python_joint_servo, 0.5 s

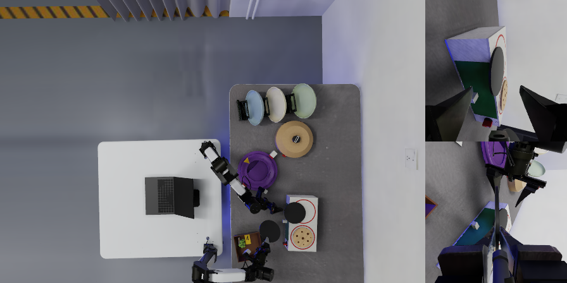R joints -5 76 56 -38 -53 -142, 315 -197 187, 40 76 -52, 25 46 85, 5. L joints -51 110 57 34 -35 -100, 389 -40 124, 92 -26 -30, 29 -10 95, 69. Camera 63 333 2005, -1 0 -100, 100 -2 -1
right.servo_j([-0.087, 1.318, 0.982, -0.667, -0.923, -2.484])
right.gripper.move(0.005)
left.servo_j([-0.897, 1.923, 0.998, 0.585, -0.603, -1.747])
left.gripper.move(0.069)

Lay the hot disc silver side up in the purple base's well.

right.servo_j([-0.094, 1.315, 0.990, -0.659, -0.942, -2.474])
right.gripper.move(0.000)
left.servo_j([-0.908, 2.002, 1.035, 0.701, -0.645, -1.722])
left.gripper.move(0.070)
